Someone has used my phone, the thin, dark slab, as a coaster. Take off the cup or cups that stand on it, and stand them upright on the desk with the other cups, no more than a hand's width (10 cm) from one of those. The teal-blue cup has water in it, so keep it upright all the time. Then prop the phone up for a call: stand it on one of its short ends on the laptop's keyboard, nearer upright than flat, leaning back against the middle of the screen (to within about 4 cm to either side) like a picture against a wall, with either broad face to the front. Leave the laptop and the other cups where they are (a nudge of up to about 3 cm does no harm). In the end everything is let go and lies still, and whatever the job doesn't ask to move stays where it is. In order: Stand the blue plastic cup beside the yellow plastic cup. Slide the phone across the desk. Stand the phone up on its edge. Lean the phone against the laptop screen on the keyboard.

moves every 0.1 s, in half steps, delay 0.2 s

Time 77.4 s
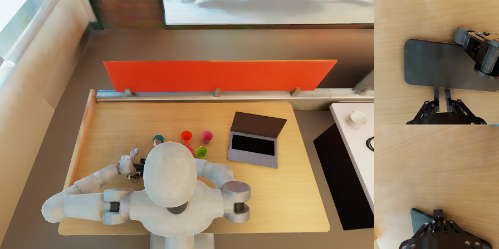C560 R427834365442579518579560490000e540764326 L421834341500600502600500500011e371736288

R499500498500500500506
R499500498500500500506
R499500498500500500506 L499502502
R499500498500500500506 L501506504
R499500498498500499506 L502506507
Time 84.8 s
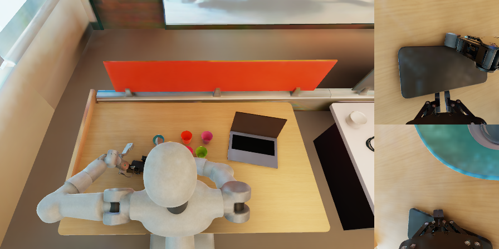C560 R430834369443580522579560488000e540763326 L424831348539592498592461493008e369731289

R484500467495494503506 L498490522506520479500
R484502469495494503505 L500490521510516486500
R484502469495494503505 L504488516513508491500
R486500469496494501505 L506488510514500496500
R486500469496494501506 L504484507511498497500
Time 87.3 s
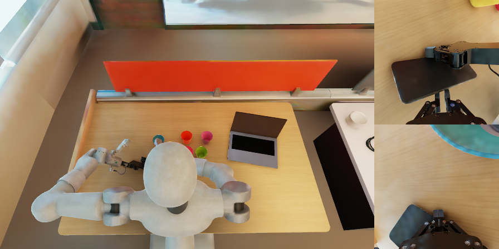C560 R428834367443579520579560489000e540763326 L424822352556583500580445475008e367725289

R491502481498496501506 L499496510503498513500
R491500481498496501506 L501496511503498513500
R491500481498496501505 L502496509502500509500
R491500481498496501505 L500498508504498509500
R493502481498496501506 L502500509503498513500
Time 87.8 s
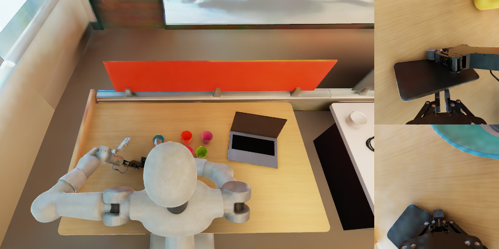C560 R428834367443579520579560489000e540763326 L424820354550587502585452476008e367724289

R492500483498496501506 L501502504502498509500
R490500483498496501506 L501504504500498506500
R491500481498496501506 L500506506502498509500
R493500481498498501506 L499506504500500506500
R491500481498498501506 L498508499
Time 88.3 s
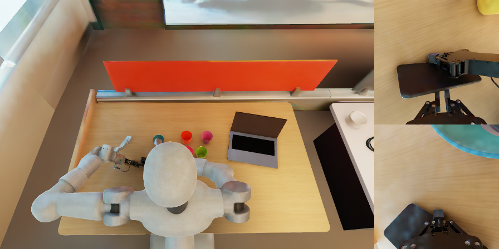C560 R428834367442579520579560489000e540763326 L425819356543590505588459477008e367724289

R491500481498496501505 L497510497
R492502483498496499505 L497510495
R490502483498496499506 L497510495
R491500481498496501506 L497510495
R491500481498496501506 L497510495
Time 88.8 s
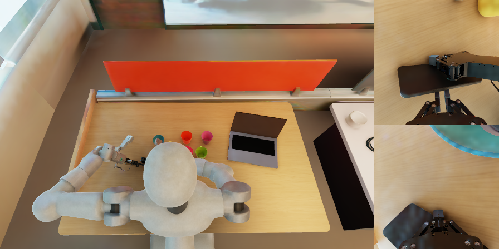C560 R428834367443579520579560489000e540763326 L425819357542591505589460477008e367725289

R493500481498496501506 L497510495
R493500481498496501506 L497504495497504495500
R491500481498496501506 L497498497496506486500
R490502483498496501505 L497496495494508484500
R493500488498498501505 L499496498494508484500
R495500488498498499505 L501498498494508484500
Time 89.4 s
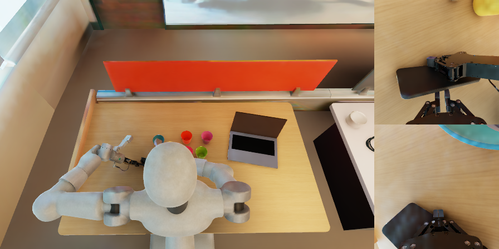C560 R428834366442579520579560489000e540763326 L425818357548588503585454474008e367725290

R494500490498498499506 L501500498496508486500
R494500490498498499506 L501502496496506493500
R498500493500498500506
R499500498500500500505 L501502496
R499500498500500500505 L500502494
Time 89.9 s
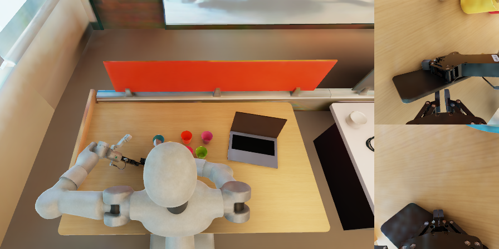C560 R427834365442580518579560489000e540763326 L425817357557582497578445471008e368727292

R499500498500500500506 L500504494
R499500498500500500506 L501502496
R499500498500500500506
R499500498500500500506
R499500498500500500506
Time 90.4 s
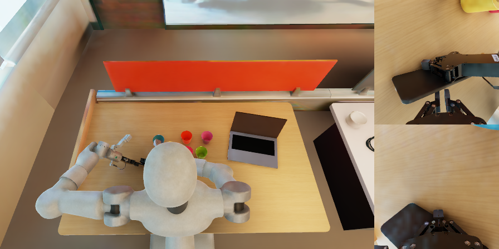C560 R427834365442580518579560489000e540763326 L425817357557582496578445471008e368727292

R499500498500500500506
R499496504500500500506
R502490509500500500506
R510476517500500500506
R518462526499500502505
R523458521514490502500
R530464511526480497500
R535470501530478496505
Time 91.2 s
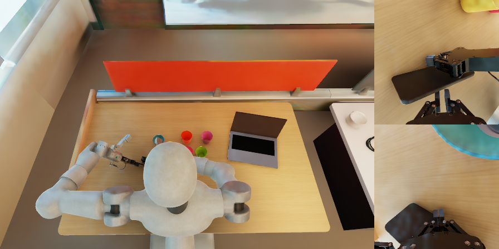C560 R430830367443580518580560491001e543762327 L425818357557582496578444471008e368727292

R534468503530478496505
R533470501530478498500
R531468502530476498500
R530472498528476495500
R528472497530478496500
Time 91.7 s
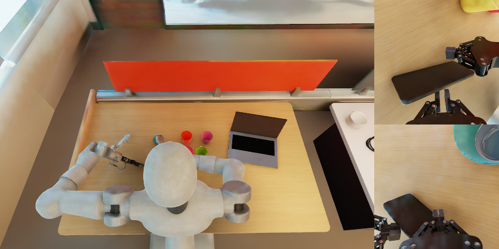C560 R439824367441577527581554522002e555759330 L425818357557582496578444471008e368727292

R523476492530478498500
R520478489530478498500
R516480486530478496500
R513480485528476495500
R511482482528476497500e525492499
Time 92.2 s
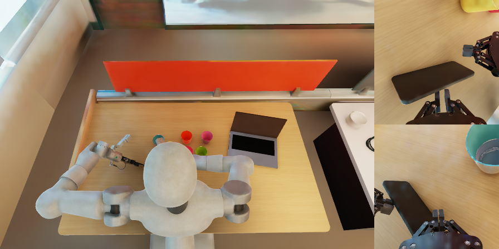C560 R446820364439571534576541551002e565755332 L425818357557582496578444471008e368727292

R511482482530478498500e524494494
R509488474526478497500
R506488472526476497500
R504486478530476496500
R503488476530478496500
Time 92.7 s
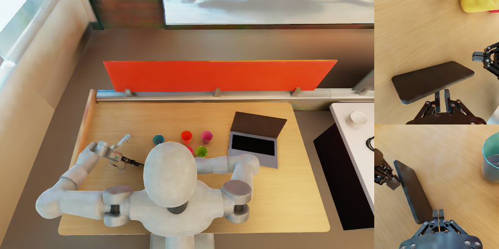C560 R450818359434565538564521573002e570752332 L425818357557582496578444471008e368727292

R501488475528478497500
R503488476528476497500
R502490486517486499500e509498496
R499490487513488499500e507500496
R499490483517486499500
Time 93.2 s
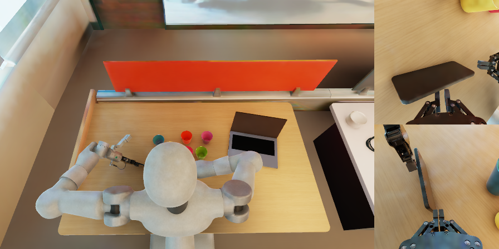C560 R451817353429558541549498587002e573749334 L425818357557582496578444471008e368727292

R501492482517486499500
R498492491508492500500
R497490495508494500500
R498488493510492501500
R497490489511490499500
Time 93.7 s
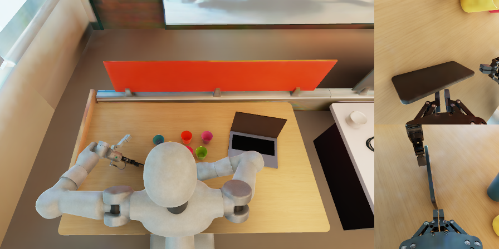C560 R452817350427555541541487590002e574749334 L425818357557582496578444471008e368727292

R498490491511490499500
R497490489511490499500
R498492493508492500500
R497492497
R496492501
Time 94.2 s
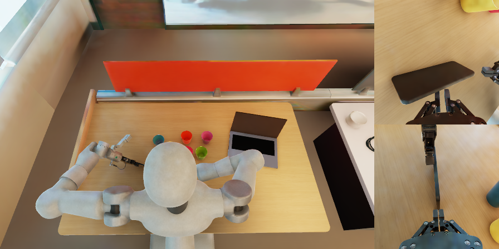C560 R452816348425553540533478592002e574747335 L425818357557582496578444471008e368727292

R496492501
R496492501
R496492501
R496494499
R496496499
R498496499
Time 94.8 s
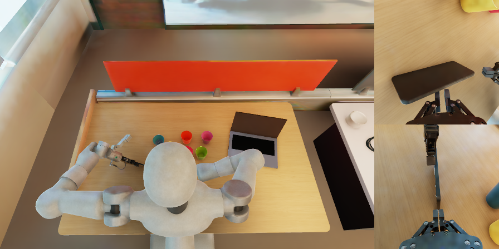C560 R452816348424552540532477592002e574747335 L425818357557582496578444471008e368727292

hold
hold
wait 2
R497504503500500500531
R494508507500500500531
R479518515500502500521
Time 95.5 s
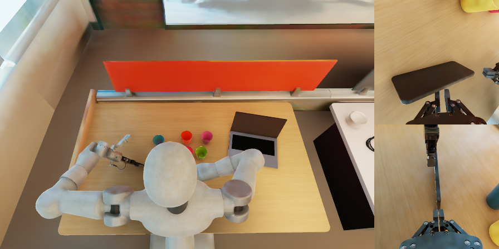C560 R452815347424552539532477592006e574747335 L425818357557582496578444471008e368727292

R470524517500502500505
R477516508
R481514507
R481516509
R481514509
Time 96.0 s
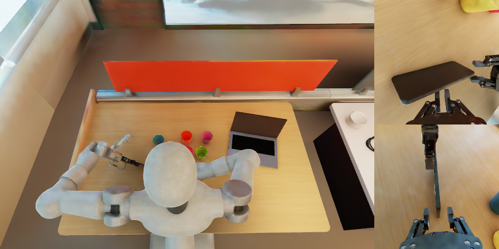C560 R447819350424551540533477592032e569749335 L425818357557582496578444471008e368727292

R484512506
R491508504
R493508502
R493508504
R493508504
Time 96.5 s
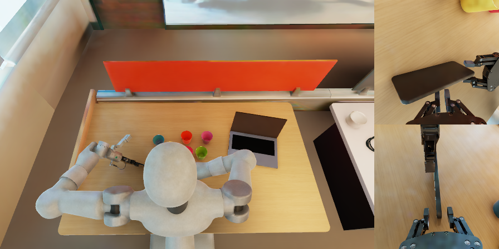C560 R444821352424551540533477592032e565751336 L425818357557582496578444471008e368727292

R493506504
R493508504
R491508504e496512493
R496506501e498510491
R501504498
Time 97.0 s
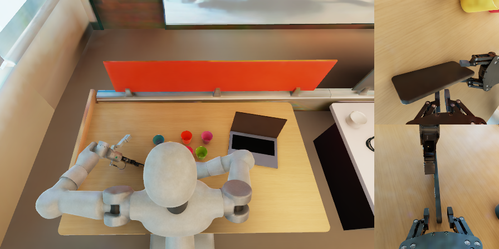C560 R442822353424551540533477592032e564752336 L425818357557582496578444471008e368727292

hold
hold
R500502500500500500468
R500502500500500500468
R500502500500500500480
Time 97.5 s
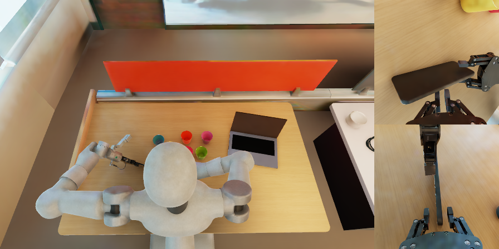C560 R441823353424551540533477592026e563753335 L425818357557582496578444471008e368727292

R500502500500500500493
R500502500500500500493
R500502500500500500493
R501488504 L497496489
R502476509 L495490480
R502478509 L494494484
R508460508497500495493 L484484481
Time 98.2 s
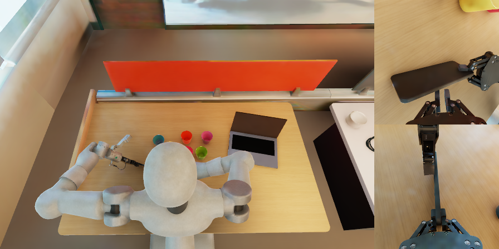C560 R442822354424552540533478592008e564752335 L425817355557582496578444471008e368726291

R515444504495500488493 L472470474
R506448508 L476478481
R500474508 L491494493
R499494504
R499494504
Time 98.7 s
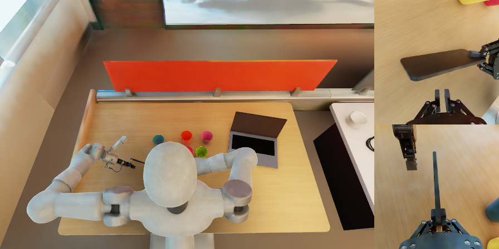C560 R444814354427557538531478592008e567748338 L421813351557582496578445471008e366720288

R499494504
R499496502e504506495
Re504506495
hold
hold
hold
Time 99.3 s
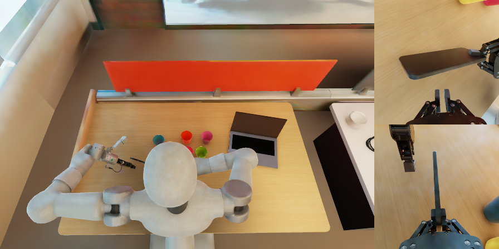C560 R444814355427557539532478592008e567748337 L421813351557582496578444471008e366720287

hold
R524484496495500488493 L489494501505496504540
R552468494489500478493 L481490503508492508540
R555454503493500479493 L475488501507492510540
R557454505495502480493 L479488500510492509534
R560456502492502477493e534476499 L477488502510490509522
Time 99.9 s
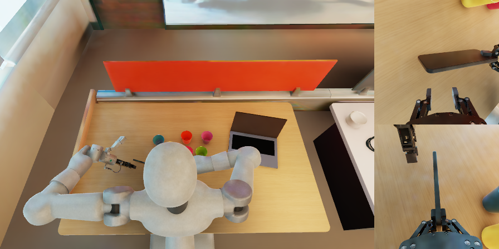C560 R450811353433566535529480594008e571744338 L419811352554584501581448472041e365716285

R558458502491502479493e530480496 L476488497507492510512
R560462502493502481493 L477488500507492510500
R564466501493500479493 L479488500508492508500
R567466504494500478493 L478490498508492508500
R542476507497502487493 L487494496505496505500
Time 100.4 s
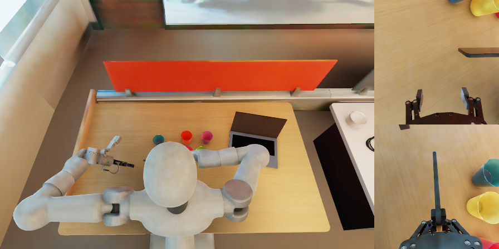C560 R466802351449581529526483595008e579737339 L413808353547587513587458475067e364707280

R543480508499502489493 L487494496505496505500
R562482501494500484493e526448505 L481492501508494508500
R574478504495502482493e530434504 L475490499507492510500
R549482512499502487493 L486494498505494505500
R550488508499500487493 L486494498505496505500
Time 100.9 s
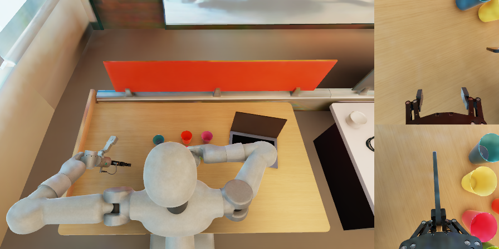C560 R480797350461589523524486596008e585728339 L409805354540589522591465477067e365700277

R564490501494500484493e526446495 L482492499506494508500
R574486502494502484493e531434492 L479488500508492508500
R549486512499502489493 L488492499505494505500
R552488508497500487493 L486492498505494505500
R566492502494500484493 L481490501509494507500
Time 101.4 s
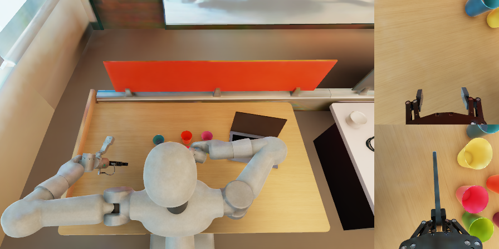C560 R495794350472594519522487597008e591716338 L404803354533590530594472480067e366694275

R576490504496502484493e529444479 L477488502510492509500
R551492504497502489493e515444490 L485492500505494505500
R553488513499502489493 L496498499
R564490509496502486493
R579492507494502484493e524458473
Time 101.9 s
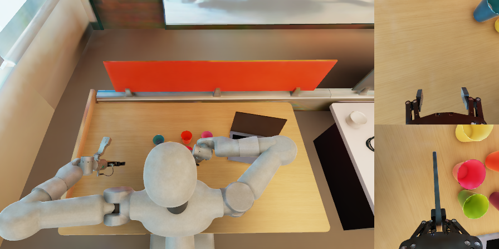C560 R509792349484598515521489597008e596706334 L401800355526589536596478484067e367690272

R550494506497502489493e511454484
R551492510499502489493
R564494508497500487493
R577494507494502484493e509444475
R551492510497502489493e499448487
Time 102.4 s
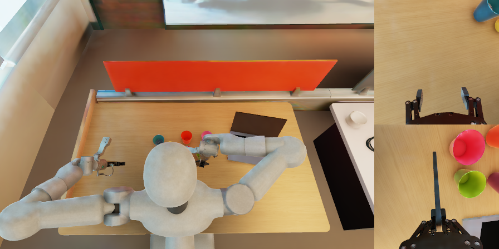C560 R524791350495599510520491598008e600698329 L400800355526589536596478484067e367690272

R551492516501502490493
R565496512497500487493
R576496509494504484493e504460478
R551494512497504489493e495462488
R551494518499502489493
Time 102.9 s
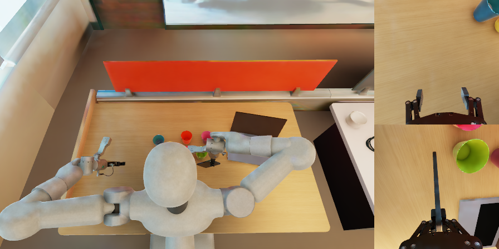C560 R540791350506600505519494598008e602688324 L401800355527589536596478484067e367690272

R566498518497500487493
R576498519496502484493
R550496514497502489493
R548496520499502489493
R562498524497502489493e504496493
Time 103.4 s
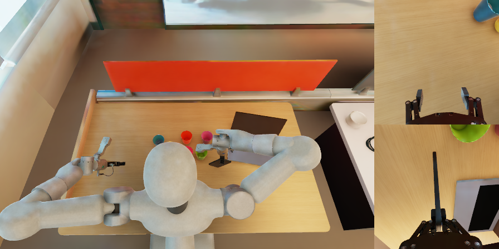C560 R555791352517599501519496598008e601681321 L401800355527589536596478484067e367690272

R575498529496502486493e511506491
R547500517496504491493
R545502519496504491493
R559500527495502488493
R569500536495502488493e511520499
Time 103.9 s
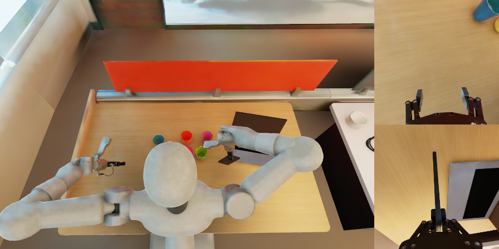C560 R568790357526597498518498598008e602680320 L401800355527589536596478484067e367690272

R546502521498504493493
R541504524498504493493
R552502535496502491493
R566500545495502488493e496514513
R542502526496502493493
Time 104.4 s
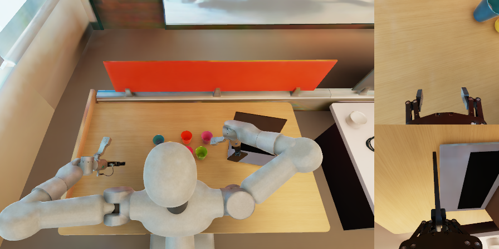C560 R581790364534594494518499598008e603682320 L401800355527589536596478484067e367690272

R538504529498502493493
R549502539496502493493
R563500551497502489493e495524517
R541500530498502491493e506530508
R536508527497504495493
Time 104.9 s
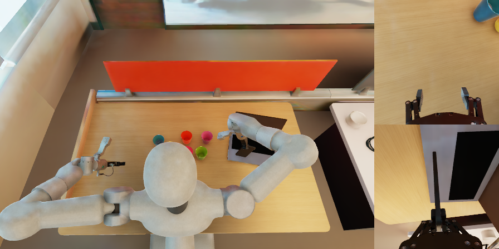C560 R594790374541591491518501598008e601684324 L401800355527589536596478484067e367690272

R550506537496502493493
R561500550497502489493
R539502530498502493493
R536502535498502493493e493528517
R542504549498500493493e487536525
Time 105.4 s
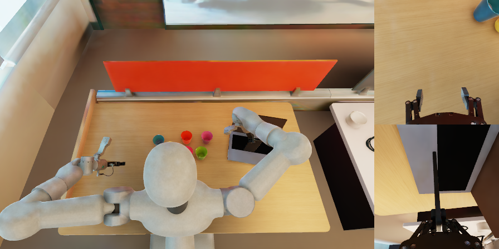C560 R605791383546588488519503598008e598689329 L401800355527589536596478484067e367690272

R543508554498502493493
R530506535497502495493
R518504534 Le500508492
R511504536 Le500508492
R509504536 L501496502
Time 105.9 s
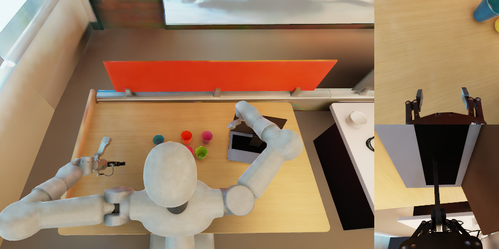C560 R613791393550585486519504598008e594695335 L401801354526589536596478484067e367690272

R507506529e486526515
R506504522e490524512
R506506516
R506502514
R505500512
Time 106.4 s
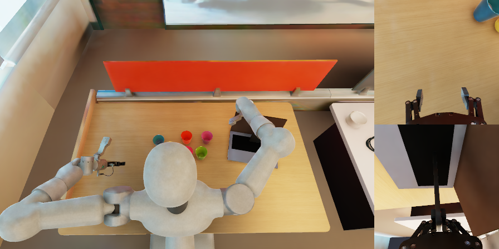C560 R615792401550585486520504598008e590699339 L401800355526589536596478484067e367691272

R503500511
R503502511
R503502511
R504500509
R503500505
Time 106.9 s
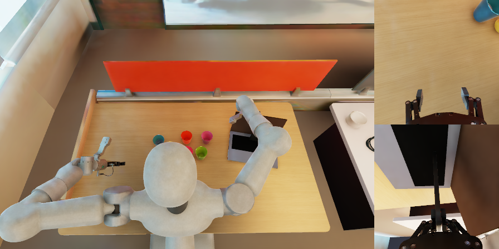C560 R616793404551585486520504598008e588701340 L401800355527589536596478484067e367691271

hold
hold
hold
hold
hold
hold
